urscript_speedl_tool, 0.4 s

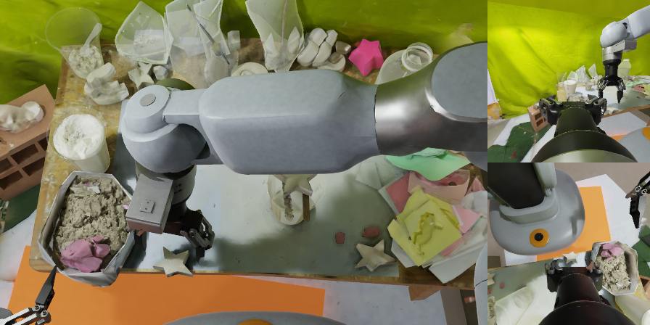R -110 913 222, -5 96 -26, -98 0 20, 81. L -308 826 197, 25 25 94, 97 0 -26, 102. Camera 961, 0 93 38, 100 0 0

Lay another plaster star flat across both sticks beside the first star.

speedl(in_tool([0.004, 0.007, 0.010, -0.01, 0.00, 0.01]), a=5) # right
rq_move(48) # right
speedl(in_tool([0.000, 0.000, 0.000, 0.00, 0.00, 0.00]), a=5) # left
rq_move(0) # left
